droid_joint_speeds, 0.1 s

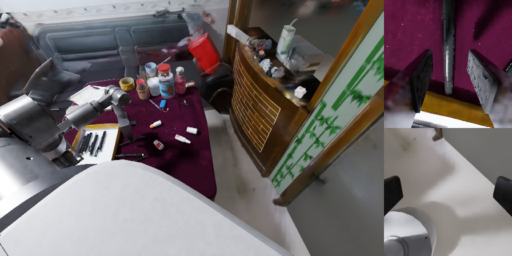R joints 90 -81 -85 -108 10 83 -1, 361 -370 52, 43 1 -90, -2 -100 -1, 94. L joints -90 -52 93 -94 -38 91 26, 380 698 57, 0 1 -100, -52 -85 0, 34. Torso joints 343. Base. Head 34 49. Camera 50 36 870, 54 38 -75, 57 -82 -1

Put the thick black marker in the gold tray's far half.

[0.00, 0.00, 0.00, 0.00, 0.00, 0.00, 0.00, 0.00, 0.00, -0.01, 0.03, 0.07, -0.01, -0.10, 0.00, 0.61, 0.000, 0.000, 0.000, 0.00, 0.00, 0.00]
